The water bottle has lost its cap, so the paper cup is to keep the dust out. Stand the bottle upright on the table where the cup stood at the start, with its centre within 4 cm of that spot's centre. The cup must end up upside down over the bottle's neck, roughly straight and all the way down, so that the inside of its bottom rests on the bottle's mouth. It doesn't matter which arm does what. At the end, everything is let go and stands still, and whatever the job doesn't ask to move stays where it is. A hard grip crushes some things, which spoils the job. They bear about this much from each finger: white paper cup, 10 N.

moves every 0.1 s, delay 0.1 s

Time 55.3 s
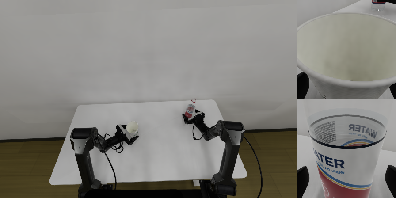C551 R570714390467524591594499534100 L469716356574533558561500421099

R499503504498502501490 L503502503499499500486
R500503503498502501460 L502502503499499500474
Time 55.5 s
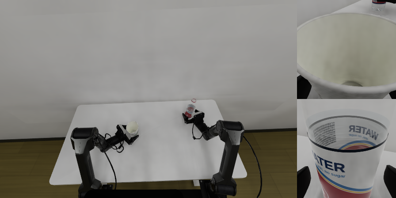C551 R570714391468524591594499534093 L470717356575533558561500421090

R500503501498502501462 L501501502499498500481
R500503501498501501476 L500501502499498500490
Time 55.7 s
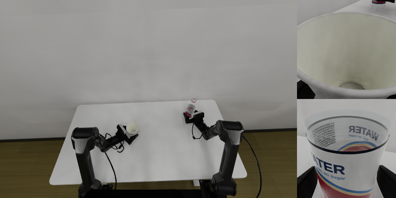C551 R570714391468524592594499533068 L470717356575533558561500421074

R500503500498501501493
R500503500498501501495
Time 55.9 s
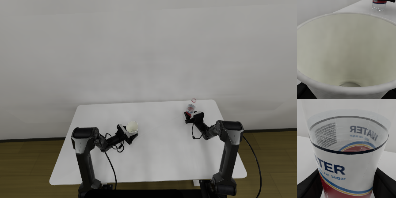C551 R570714391468524592594499533058 L470717356574533558562500421070

R500503500498501501495
R500503500499501501495
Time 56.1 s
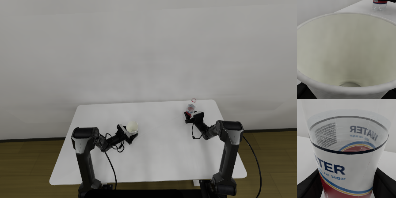C551 R570714391468524592594499533058 L470717357574533558562500421069

R500503499499500500505
R500502499
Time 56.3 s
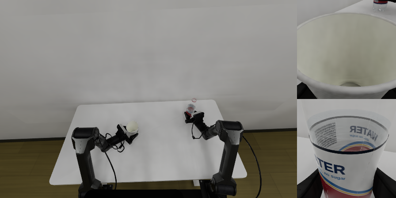C551 R570714391469524592595500532058 L470717357574533559562500422069

R500502499
R500502499
R500502499
R500502499
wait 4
R500500499 L504494506503502501500
R500499499499498500500 L508488513507504501500
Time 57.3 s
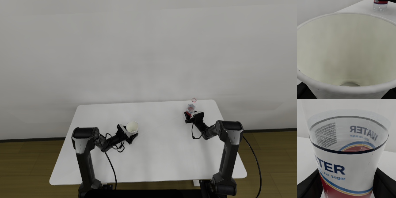C551 R570714391469524592595500532058 L470717357574533559562500422069

R498497499499497500500 L514480523513506500500
R497496499499496500500 L519472529517508499500
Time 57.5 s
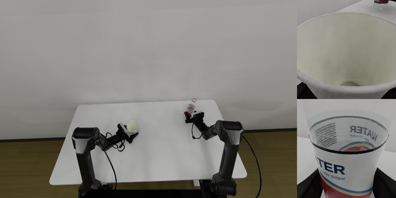C551 R570714392468524592594500533058 L471716359574533559562502421069

R497496499500496500500 L519472525516508499500
R495495498500495500500 L522473524516509499500
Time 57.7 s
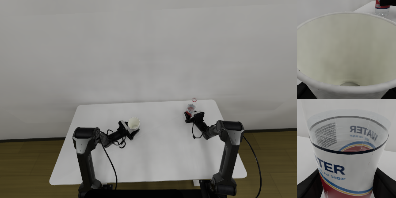C551 R570714392467525591594500534058 L472713363575530559560507420069

R493494498501495500500 L525473524516509499500
R493493498501495500500 L525474524516509499500
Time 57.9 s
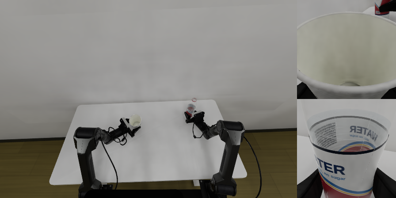C551 R570714391466526590594501535058 L476709368578524558556514419069

R492492498501495499500 L527474523516509499500
R489491498501494499500 L528474523517509499500
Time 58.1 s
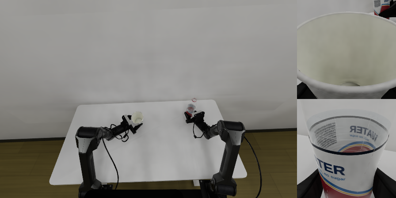C551 R570714391464526590593501537058 L480705373580520557553520418069

R488490498502493500500 L528474522516509499500
R486489498502493500500 L529472521517509498500
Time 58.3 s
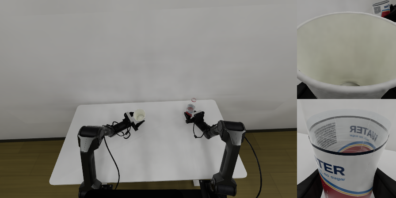C551 R569714391463527589592501539057 L484702377582515555550527418069

R484488498503492500500 L530471520517509498500
R484488498503493500500 L530471518516508498500
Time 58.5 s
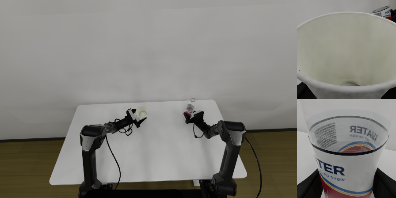C551 R568714390460528587591501541057 L488698381584511553547533418069

R482487498503492501500 L530469515517508498500
R479486498503492501500 L531468514517508499500
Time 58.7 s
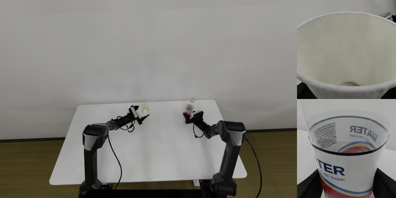C551 R567714390458528586590501543057 L493694384586506550544539420069

R478486498504492501500 L530469512517508499500
R477486498504492500500 L530468510517508499500
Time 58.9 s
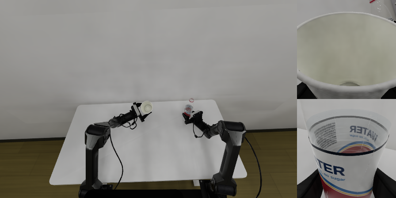C551 R565714389456529585589502546057 L498689387588501548542546422069

R477485498505492500500 L531467508517508498500
R478485498505492501500 L529468506516508498500
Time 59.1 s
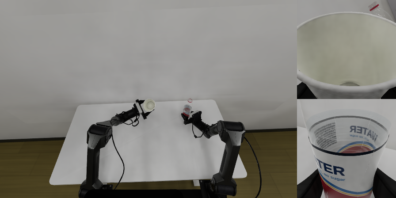C551 R562714389453529584588502548057 L502685390590497544539552424069

R477485499505492501500 L529466503517508498500
R476485498505491501500 L529465501517508498500
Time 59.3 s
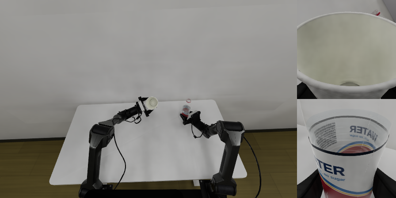C551 R560714388451529582586502551057 L507680391591493541537557427069

R477484499505492501500 L528466500516507498500
R477484499505492502500 L528465497516507497500
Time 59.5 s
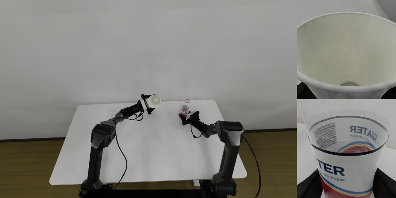C551 R557714388448530580584502553057 L511675392592489537535563431069

R477484499505492502500 L528464494517507497500
R477484499505492502500 L526465493516507497500
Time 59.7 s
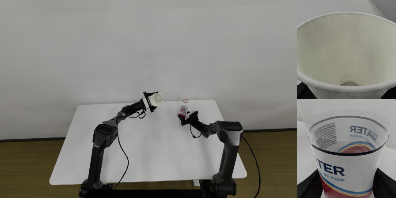C551 R555714387446530579583502556057 L516670393593485533534568435069

R477484499506492502500 L526464490517507497500
R477485499506492502500 L525463488517507497500
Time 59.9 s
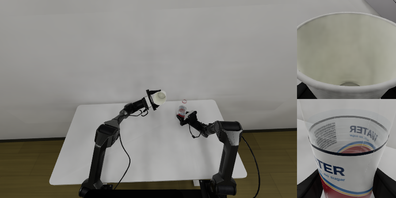C551 R552714387444530577581502558057 L520665392594481529533572440069

R478485499506492502500 L523465487516506497500
R477484499506492502500 L523465484516506497500
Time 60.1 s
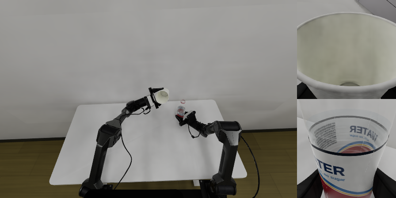C551 R550714386442530576580502560057 L525659391594477524533577445069

R477484499506492502500 L523464482516506496500
R478485499506492502500 L521465481516506497500
